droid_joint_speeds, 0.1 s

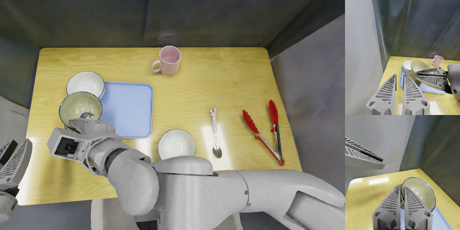R joints -42 -2 -68 -114 33 -68 -23, 388 339 145, 46 67 -59, 88 -42 22, 11. L joints 131 3 -54 -156 -40 43 -20, 331 425 200, 86 1 -51, 4 -100 3, 25. Camera 262 101 619, 29 -10 -95, -7 -99 8

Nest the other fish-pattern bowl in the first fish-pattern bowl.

[0.02, 0.03, -0.13, 0.23, -0.06, 0.27, 0.09, 1.00, 0.00, 0.00, 0.00, 0.00, 0.00, 0.00, 0.00, 0.79]
